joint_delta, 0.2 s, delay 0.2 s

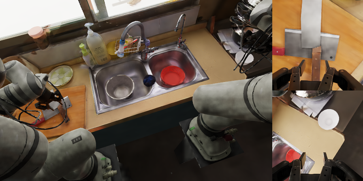R joints -23 -24 -34 -156 2 146 2, 273 -634 217, 30 -2 -95, -84 -48 -25, 47. L joints 15 2 5 -154 2 153 -4, 376 444 79, -4 0 -100, 37 -93 -1, 52. Camera -127 33 831, 51 -7 -86, -29 -95 -9

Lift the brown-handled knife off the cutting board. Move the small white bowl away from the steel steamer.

R557615398566637516450501 L500495500502498496502501
